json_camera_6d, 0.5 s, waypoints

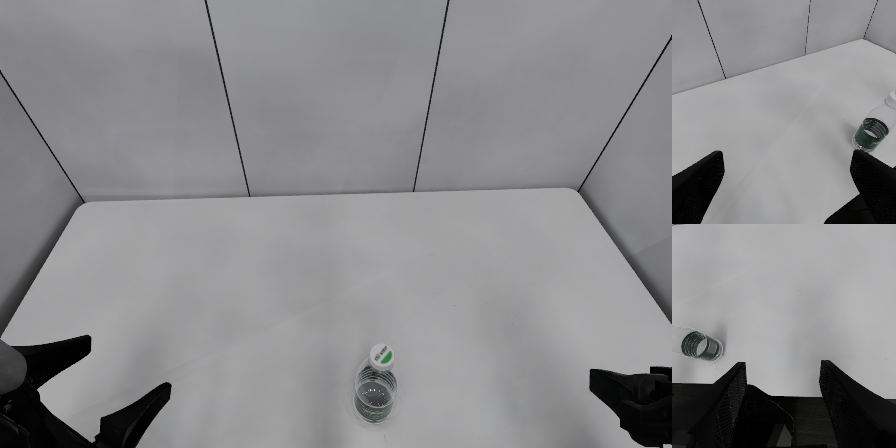R 280 149 363, -12 6 99, 99 2 12, 57. L -214 144 374, 40 -23 89, 89 32 -32, 99. Camera 636, 0 -69 -73
{"right": {"position": [0.280, 0.149, 0.363], "rotation": [0.009, -0.998, 0.066, 0.992, 0.017, 0.122], "gripper": 0.057}, "left": {"position": [-0.214, 0.144, 0.374], "rotation": [0.215, -0.919, -0.331, 0.891, 0.324, -0.318], "gripper": 0.099}}

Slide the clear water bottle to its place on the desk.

{"right": {"position": [0.149, 0.120, 0.410], "rotation": [-0.015, -0.980, 0.198, 0.998, -0.002, 0.064], "gripper": 0.056}, "left": {"position": [-0.076, 0.161, 0.449], "rotation": [0.321, -0.852, -0.413, 0.697, 0.508, -0.506], "gripper": 0.099}}
